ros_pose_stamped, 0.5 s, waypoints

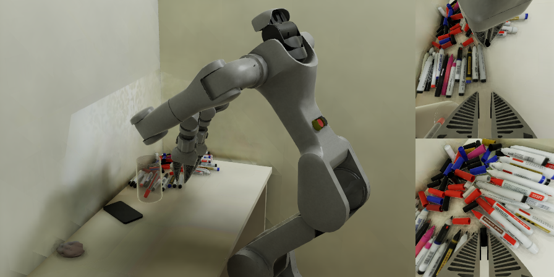R 543 -221 9, 31 -2 -95, -55 -82 -16, 14. L 454 -75 54, 33 -20 -92, -85 -49 -19, 25. Base. Camera -743 1300 894, 57 -74 -34, -79 -61 0
right_pose: {position: {x: 0.5432, y: -0.2206, z: 0.0087}, orientation: {x: -0.942, y: 0.296, z: -0.155, w: 0.036}}
right_gripper: {position: 0.0141}
left_pose: {position: {x: 0.4543, y: -0.0750, z: 0.0542}, orientation: {x: 0.839, y: -0.506, z: 0.197, w: 0.003}}
left_gripper: {position: 0.0251}
base: {forward: 0.0000, left: 0.0000, turn_left: 0.000}

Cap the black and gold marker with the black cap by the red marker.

right_pose: {position: {x: 0.5380, y: -0.2206, z: 0.0545}, orientation: {x: -0.936, y: 0.291, z: -0.180, w: 0.078}}
right_gripper: {position: 0.0000}
left_pose: {position: {x: 0.4758, y: -0.0850, z: 0.0673}, orientation: {x: 0.841, y: -0.505, z: 0.195, w: 0.003}}
left_gripper: {position: 0.0243}
base: {forward: -0.0001, left: -0.0001, turn_left: 0.000}
